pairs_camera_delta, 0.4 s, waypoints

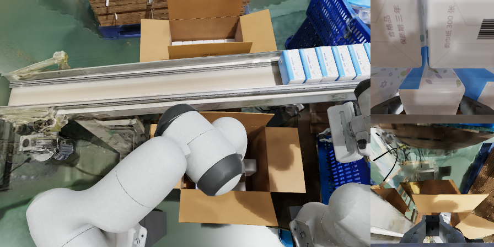R 504 50 899, -61 26 75, -3 94 -35, 0. L 158 264 1097, 2 69 73, 100 2 -4, 55. Camera 906, -3 -35 -94

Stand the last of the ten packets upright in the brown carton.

R: position x=+0 y=+0 z=+0 | L: position x=-2 y=-9 z=-15 rotation rx=+0.0 ry=-0.3 rz=+0.7 grip=+13
